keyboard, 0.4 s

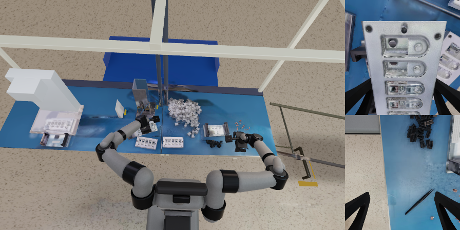R 451 1242 453, -14 99 1, 3 -1 100, 89. L -164 1252 578, 5 99 9, 33 7 -94, 76. Camera 1352, 2 88 48, 100 -2 0

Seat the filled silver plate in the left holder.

L> a34 f2 w11 q2 x14
